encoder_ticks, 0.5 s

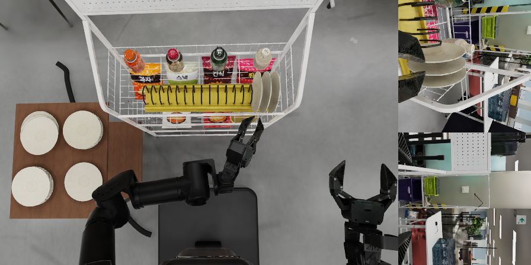R joints 85 -25 -43 -152 -48 -15 -10, 319 -410 365, 100 -10 -1, -10 -100 0, 94. L joints -33 17 -80 -106 60 8 57, 445 -170 156, 82 -45 -37, -41 -89 17, 14. Camera 313 -10 1097, 10 3 -99, -1 -100 -4
3014,1759,1558,323,1507,1877,1929,94,1667,2241,1141,845,2729,2144,2699,14

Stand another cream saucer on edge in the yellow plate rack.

3014,1759,1558,323,1507,1877,1929,94,1785,2236,1258,830,2614,2106,2652,15
